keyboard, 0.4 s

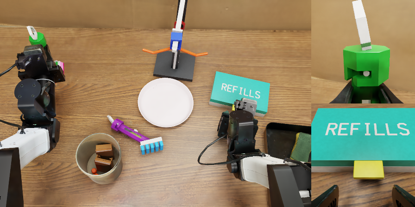R 265 818 375, 22 58 79, 97 -1 -26, 57. L -297 626 479, -19 -7 98, 98 -1 19, 24. Camera 867, 1 89 46, 100 -1 0

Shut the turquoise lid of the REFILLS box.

R> d4 f10 w13 i1 x7 L> x24
